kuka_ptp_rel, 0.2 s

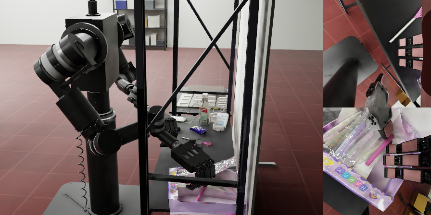R joints 127 -85 -134 -72 -49 85 86, 560 -380 88, 89 22 -39, -1 -86 -51, 22, tips -20 94 158, -35 121 150, -41 133 119, -38 152 94. L joints 71 71 148 96 31 -19 108, 284 56 67, -18 -95 -26, -83 0 56, 76, tips -26 -97 158, -8 -176 184, -16 -198 158, -15 -216 129. Camera 518 -1775 925, -10 93 -34, 99 10 0

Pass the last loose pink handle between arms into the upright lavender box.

R: PTP_REL {A1 0.07, A2 -0.08, A3 0.50, A4 -2.04, A5 0.01, A6 0.96, A7 -1.95}
R: GRIP(31.9)
R: SET_thumb({thumb_x -1.3, thumb_y -0.5, thumb_z 0.7})
R: SET_index({index_x -2.2, index_y 3.4, index_z 3.2})
R: SET_middle({middle_x 1.5, middle_y 10.7, middle_z 9.2})
R: SET_ring({ring_x 1.7, ring_y 10.6, ring_z 8.5})
L: PTP_REL {A1 -0.01, A2 0.03, A3 0.12, A4 0.03, A5 0.15, A6 -0.17, A7 -0.41}
L: GRIP(75.7)
